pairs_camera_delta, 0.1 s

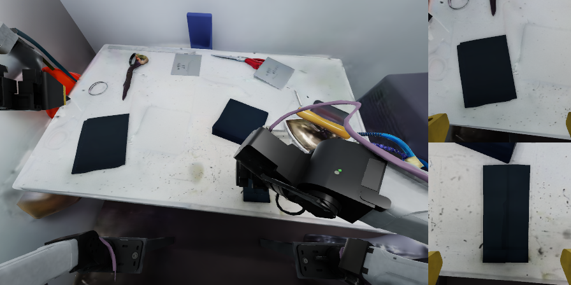R 126 74 436, 0 7 100, 100 2 0, 94. L -341 -84 320, -1 -4 100, 100 -1 1, 94. Camera 552, -1 -46 -89

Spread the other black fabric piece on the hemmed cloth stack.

R: position x=-6 y=+5 z=+9 rotation rx=+0.9 ry=+1.9 rz=+0.3 grip=+1 | L: position x=+0 y=-2 z=-2 rotation rx=-0.3 ry=+1.3 rz=+0.8 grip=+1
